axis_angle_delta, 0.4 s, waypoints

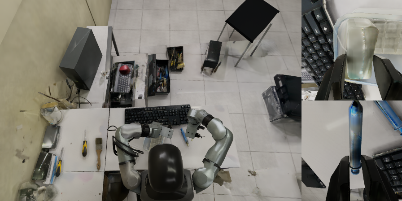R 273 -199 110, -13 -27 -95, 45 84 -30, 13. L 266 27 86, 14 -5 -99, -94 31 -15, 33. Camera 15 49 1096, 40 1 -91, -2 -100 -2

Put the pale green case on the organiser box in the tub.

right position: 0.0 0.0 0.0; rotation: 0.67 -0.52 -0.54 0.1; gripper: 0.0
left position: 0.3 -0.2 -1.6; rotation: 0.25 -0.92 -0.30 0.9; gripper: 0.0
